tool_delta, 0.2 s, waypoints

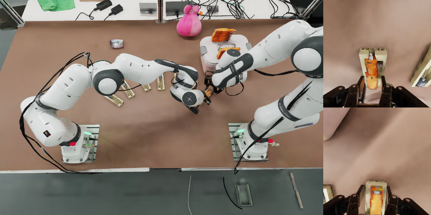R 334 1030 542, -10 99 -10, 70 0 -71, 45. L 290 1018 501, 44 79 42, -70 1 71, 36. Camera 1052, 0 93 38, 100 0 0

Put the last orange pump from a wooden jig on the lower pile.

R500500500500500500459 L504500507500500501499
